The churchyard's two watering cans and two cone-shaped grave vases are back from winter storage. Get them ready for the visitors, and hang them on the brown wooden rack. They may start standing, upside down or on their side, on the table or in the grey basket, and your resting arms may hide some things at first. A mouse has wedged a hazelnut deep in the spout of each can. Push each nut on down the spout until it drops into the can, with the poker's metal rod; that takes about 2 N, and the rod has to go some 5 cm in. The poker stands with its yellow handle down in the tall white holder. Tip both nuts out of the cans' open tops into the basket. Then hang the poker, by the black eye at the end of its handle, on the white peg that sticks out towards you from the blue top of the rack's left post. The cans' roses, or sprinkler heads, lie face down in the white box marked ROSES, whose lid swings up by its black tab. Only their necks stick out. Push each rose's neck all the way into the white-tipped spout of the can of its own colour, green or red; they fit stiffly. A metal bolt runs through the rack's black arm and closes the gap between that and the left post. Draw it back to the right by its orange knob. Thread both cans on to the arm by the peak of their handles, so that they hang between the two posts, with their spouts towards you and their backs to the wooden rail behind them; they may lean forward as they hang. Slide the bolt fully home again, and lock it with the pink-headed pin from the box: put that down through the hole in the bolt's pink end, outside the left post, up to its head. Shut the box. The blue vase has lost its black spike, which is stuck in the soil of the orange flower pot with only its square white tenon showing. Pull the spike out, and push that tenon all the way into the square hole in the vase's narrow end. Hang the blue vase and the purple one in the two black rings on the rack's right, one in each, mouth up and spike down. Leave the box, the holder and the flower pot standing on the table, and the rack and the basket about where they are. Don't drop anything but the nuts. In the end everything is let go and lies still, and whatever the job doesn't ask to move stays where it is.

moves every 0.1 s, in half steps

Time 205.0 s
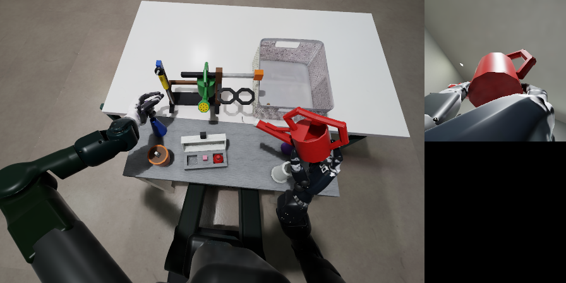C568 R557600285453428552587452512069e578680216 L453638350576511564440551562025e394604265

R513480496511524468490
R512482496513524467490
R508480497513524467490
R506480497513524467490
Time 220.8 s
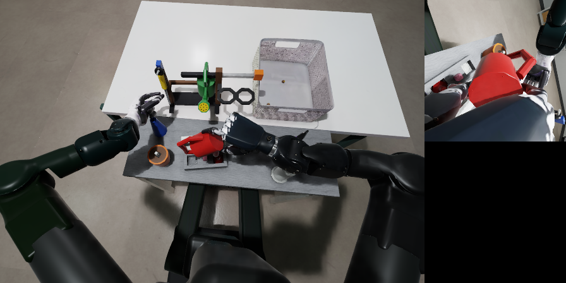C568 R500623299424565503441430541069e605603270 L453639350576511564441551562027e395602266

R510520511501508494490
R507514507501506496490
R505514507500506498490
R503516508
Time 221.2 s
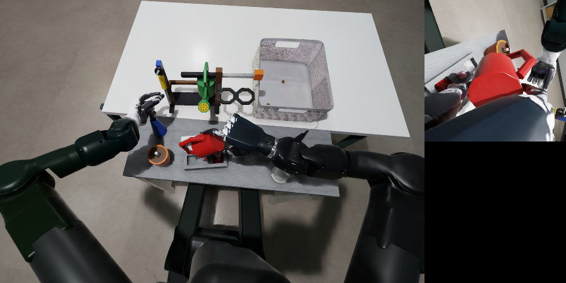C568 R500626299426567504440432542069e605604270 L453639350576511564441551562027e395602266

R503518508
R503516508
R501510508
R501504508
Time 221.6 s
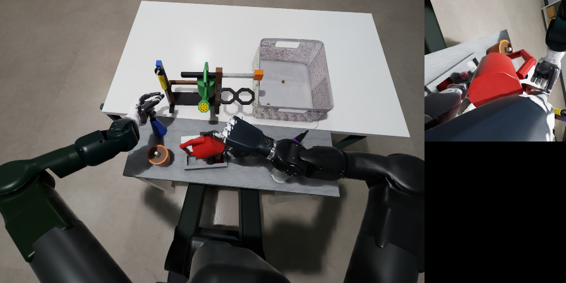C568 R500628299426567503440432542069e605605270 L453639350576511564441551562027e395602266

R502502510
R502500510
R504500510
R501500508
R501500508
R501500508
R503500508
R503500508
R501500506
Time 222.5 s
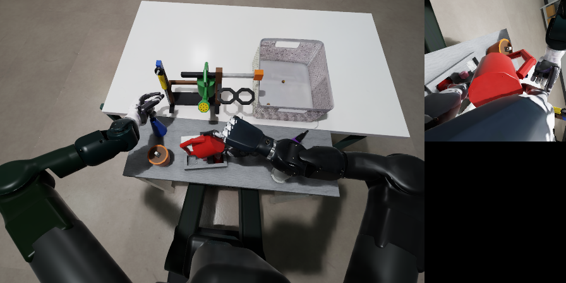C568 R500628299426567504440432543069e605605270 L453639350576511564441551562027e395602266

R501500508
R503500508
R501500506
R501500506
R501500506
R501500506
R501500504
R503500504
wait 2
R502504500
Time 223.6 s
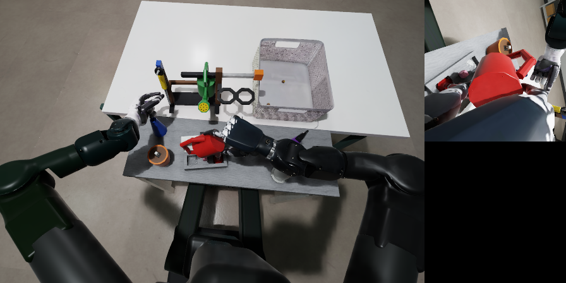C568 R500628300426567505441432543069e605606270 L453639350576511564441551562027e395602266

R502510498
R502514498
R502514498
R500508498
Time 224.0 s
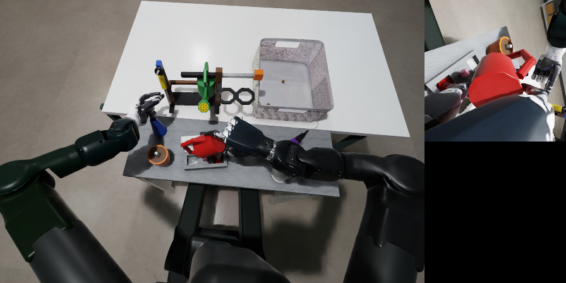C568 R501630300426567506441431543069e605607269 L453639350576511564441551562027e395602266

R500506498
R500504498
R500504498
R500506498
R500506498
R500504498
R500504498
R500506498
R500506498
R500506498
R500504498
R500504498
R500504498
R500504498
R500504498
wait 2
R501500496500494498490
R505498493500486498490
R501498492500494498490
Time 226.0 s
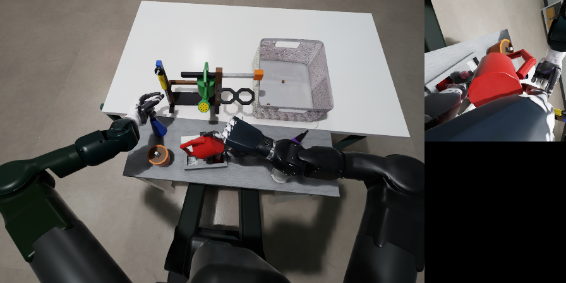C568 R500630299426567503440431541069e605607270 L453639350576511564441551562027e395602266

R495500495500508500490
R499500496500514500490
R501496496500514500490
R499494494502502502490
